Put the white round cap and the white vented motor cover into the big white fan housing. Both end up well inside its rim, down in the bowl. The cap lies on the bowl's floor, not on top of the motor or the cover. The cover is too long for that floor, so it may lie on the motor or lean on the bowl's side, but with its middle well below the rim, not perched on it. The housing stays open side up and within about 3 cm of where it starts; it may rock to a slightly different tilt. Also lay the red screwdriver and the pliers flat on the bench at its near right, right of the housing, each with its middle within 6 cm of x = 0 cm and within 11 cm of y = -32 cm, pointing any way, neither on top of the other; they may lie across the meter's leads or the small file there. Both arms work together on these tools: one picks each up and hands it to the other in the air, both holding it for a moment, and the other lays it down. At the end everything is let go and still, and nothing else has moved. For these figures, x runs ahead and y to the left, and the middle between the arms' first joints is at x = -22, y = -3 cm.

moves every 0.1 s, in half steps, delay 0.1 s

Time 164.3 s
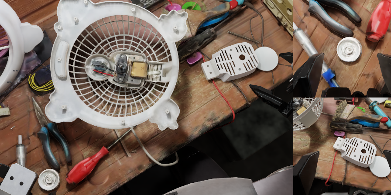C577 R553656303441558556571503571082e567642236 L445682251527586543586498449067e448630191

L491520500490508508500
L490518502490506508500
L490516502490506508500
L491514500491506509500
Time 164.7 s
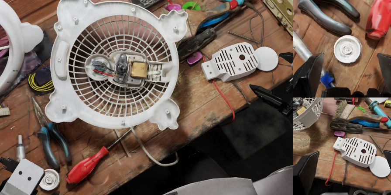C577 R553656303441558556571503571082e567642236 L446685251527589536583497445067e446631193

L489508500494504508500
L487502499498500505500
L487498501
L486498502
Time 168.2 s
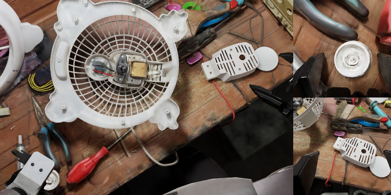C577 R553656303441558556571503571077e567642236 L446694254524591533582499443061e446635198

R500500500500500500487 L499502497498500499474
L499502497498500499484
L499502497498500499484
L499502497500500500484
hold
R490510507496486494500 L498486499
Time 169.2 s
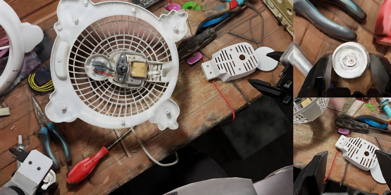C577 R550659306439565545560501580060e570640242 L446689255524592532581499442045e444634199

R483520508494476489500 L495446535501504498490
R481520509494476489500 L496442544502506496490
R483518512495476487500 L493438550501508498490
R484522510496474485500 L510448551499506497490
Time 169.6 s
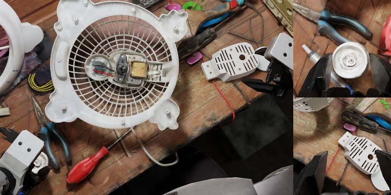C577 R547663307438572532546500589060e575636247 L444679263525591533579500439045e440632206

R485524513497474483500e514478537 L522454554499506497490
R486522511498474484500e514476537 L526458554499506497490
R485522513498474484500 L536468551497504497490
R481522513499472487500 L543474555496504498490
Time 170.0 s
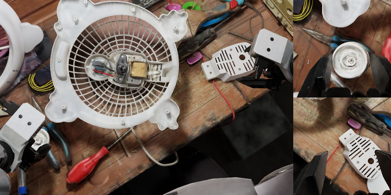C577 R544667309441578521532498595060e576633254 L447671273527591532577500436045e437631217

R486520516500474485500 L541480549
R490522513500474485500 L542484548
R491522511498474484500 L544486553
R492520512500474485500e499482537 L543486555499500502490
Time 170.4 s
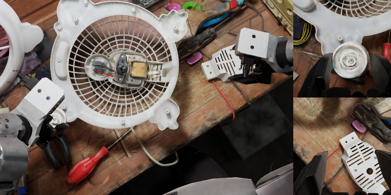C577 R540670311444582511516497599060e575632260 L457667283530591530575497434045e438631230

R495520511501472483500e496480538 L542492554498500504490
R494518513500472485500 L545496555498500505490
R489516510500474489500 L544496553
R495516511502472486500 L542516543496496509490
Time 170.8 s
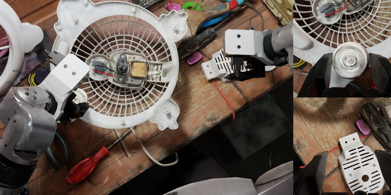C577 R538674313451587502499497600060e574630267 L467666292530591528573496432045e443631242

R498516510502472486500 L537530534495494511490
R500514511502474486500 L536532532497494512490
R503508508502484490500e497484521 L517518525500494509490
R499510508503486493500e496486518 L507516519503496508490
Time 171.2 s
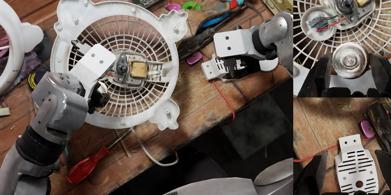C577 R537677313458590495483498599060e571629271 L475672296526594524575496434045e451633250

R494512508502488495500 L502516514503496508490
R488514508503488497500 L506518511502498505490
R492512507503490497500 L506514511
R495508511503492497500 L503510512
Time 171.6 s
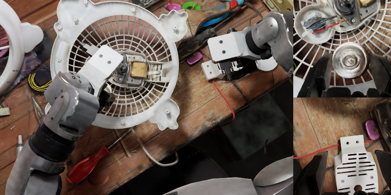C577 R536681313461592491475499597060e570628274 L476677297522595523577498436045e454635250

R494504513503494497500 L503506512503500503490
R497502512503496497500 L503504512
R498502510 L504504511
R495500511504496500500 L504502511
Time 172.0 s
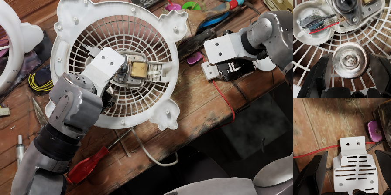C577 R535683313464593490472499596060e569629275 L476679297521595523577498437045e456637250

R495500511504494500500e497490512 L504502511503500503490
R495498511504496500500e499490513 L503498512
R498496510 L502496510
R496494509 L500492511
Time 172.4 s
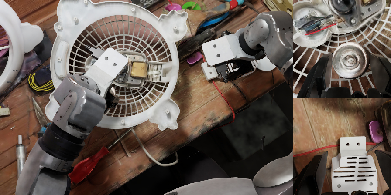C577 R535684313465593490469499595060e568628276 L477681297520595522578498437045e457637250

R497490512 L501490512
R497490512 L501490512
R497490512 L501490512
R498492510 L500492509
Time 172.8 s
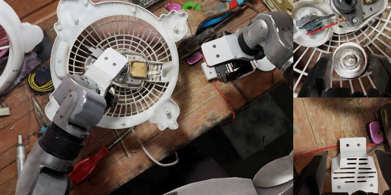C577 R535684314465593490469499595060e568628276 L477681297520595522578499437045e457637250

R499494506 L501494507
R500496504 L500496504
R500496504
hold
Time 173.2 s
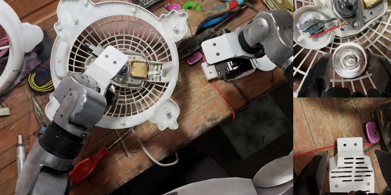C577 R535683314464593491469498595060e568628276 L477680298520595524577500436045e457637251

hold
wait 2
R496516500 L498512504502496501490
R491528500502498501500 L498522505504492502490
R490532498 L498524505502490501490
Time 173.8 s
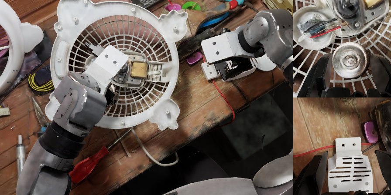C577 R534684315464593491470497595060e568628276 L477681299519595524578501437045e457637251

R492530494 L496520505502494501490
R492526494 L497516503
R492524494 L497514501
R494522495 L500512500
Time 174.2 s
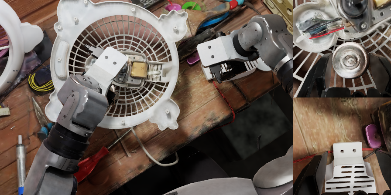C577 R533688315463593492470496595060e566630277 L476684300518595526580502440045e459639250

R494518495 L500510500
R494518495 L503510499
R494518495 L501510498498498499490
R494518495 L501510498
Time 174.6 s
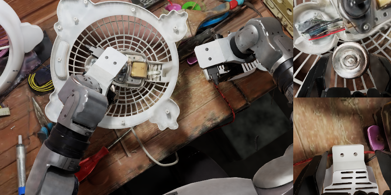C577 R532690315463593492470496595060e564631277 L476686300518595526580502440045e460639250

R495514496 L501510498
R496510494 L501506498
R496506494 L501504498
R496506494 L501504498
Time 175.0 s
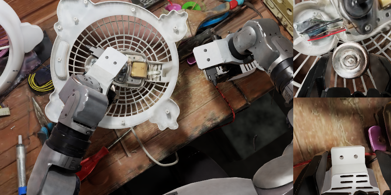C577 R532692315463593492470496595060e563632277 L476687300518595526580502440045e460639250

R496506494 L501504498
R496506494
R498504495
hold
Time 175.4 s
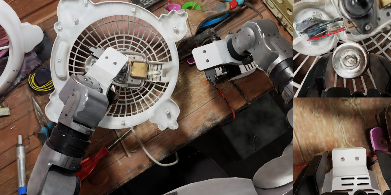C577 R531692315464593492469497595060e563632277 L476687300518595526580501440045e460639250

hold
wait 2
R500500500500500500464 L501500498500500500514
R500500500500500500464 L501500498500500500510
R500500500500500500477 L500498500502500501507
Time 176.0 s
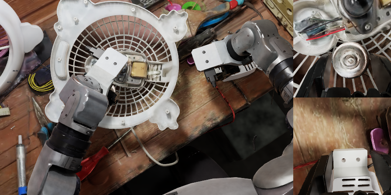C577 R531692314464593492469497595043e563632277 L477687300518595526580501440050e460640250

R500500500500500500484
R500500500500500500484
R500500500500500500484
R497476497 L496484494
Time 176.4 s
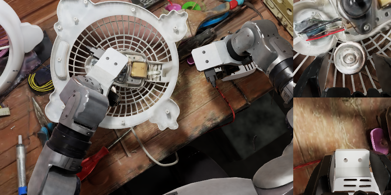C577 R531692314464593492469496595040e564632277 L477687300518595526580502440054e460640250

R494454493502498501490 L493468490
R481418483503496503490 L492448483
R466396474504494506490 L494438480
R459396469506492507490 L500442471506504496500
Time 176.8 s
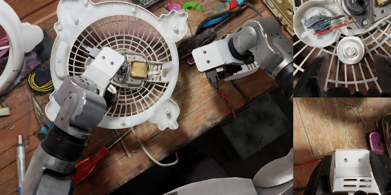C577 R530684312465593492466496594040e567630275 L475681299516595527581503441054e457639249

R461408469506494507490 L506452468512508492500
R467418472505496504490 L509456465516510490500
R461426474503496503490 L508458467518510489500
R453432472503494503490 L506462468519508491500
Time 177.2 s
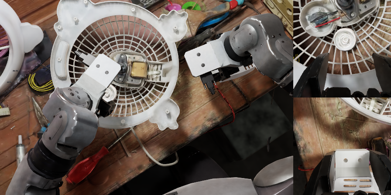C577 R523669306463592492462492592040e571625275 L475673293521592532578504438054e452638245

R450438475505494504490e492472527 L502464472520506494500
R446450474503494503490e483472534 L492472468519506493500
R439462470500496500490 L484478462519508491500
R433470470499496502490 L481482459518510489500
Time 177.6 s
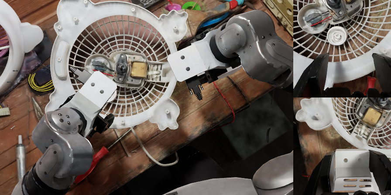C577 R514658302461592493457488589040e569622280 L475669287528587540576506435054e450642236

R432480471500496500490 L479488460518512489500
R431488478501496498490 L476494456516512490500
R428492481503498499490 L472500455514512489500
R429498483501498498490e429488536 L471502456514512489500
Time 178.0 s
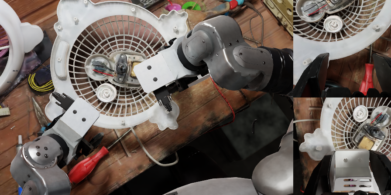C577 R500654297459591491452487587040e558622287 L470669278535582546573506432054e449644220

R427500487503500499490e425488530 L469506457511512490500
R427504487501498498490 L467512457511512490500
R424508488501498498490 L468516455510510492500e522490431
R425508495503498497490 L471518452511510490500
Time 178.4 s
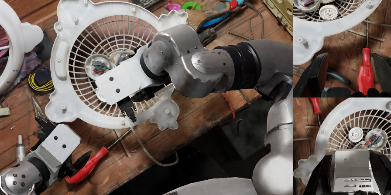C577 R486653293460591490449486585040e545621292 L465671270543576548570506429054e451643205

R423506500504500500490 L471518452510508492500
R424516508506498501490 L474524446509510489500
R431522513508496501490 L475526447509508489500
R438522516510494502490 L478526451509508489500
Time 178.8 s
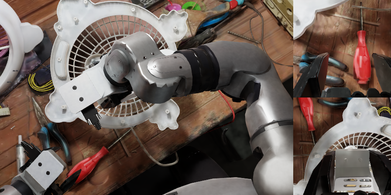C577 R473656291460591490446486583040e532621292 L460675261548572550567507426054e455641196

R460510515508496501490 L488516468508504493500
R478514519505498502490 L495516476505504494500
R488520521505498502490 L500518480503502493500
R489522519505496502490 L501522478501502492500
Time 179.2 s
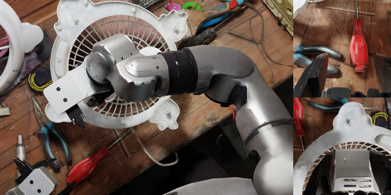C577 R467660293461592491444484581040e527622290 L457679257552568552565509424054e456640193

R491518516505496502490 L502520481501502494500
R492514514 L504518482501502494500
R491512509 L505514485
R491508509 L505512485
